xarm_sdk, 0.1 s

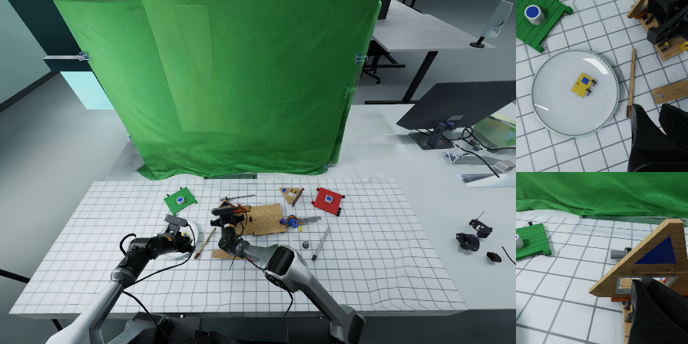R 435 123 54, 89 20 -42, 22 -98 0, 9. L 257 242 140, 46 -16 -87, -32 -95 1, 23. Camera -58 -43 899, 65 2 -76, 2 -100 -1
right.set_servo_cartesian([435.3, 122.6, 54.2, -179.5, -65.1, 12.0])
right.set_gripper_position(81)
left.set_servo_cartesian([256.7, 242.2, 139.7, 179.2, -29.1, -18.2])
left.set_gripper_position(197)

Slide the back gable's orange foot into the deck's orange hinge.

right.set_servo_cartesian([437.5, 119.2, 52.2, -179.6, -65.1, 10.1])
right.set_gripper_position(0)
left.set_servo_cartesian([256.7, 242.2, 139.7, 179.3, -29.1, -18.2])
left.set_gripper_position(200)
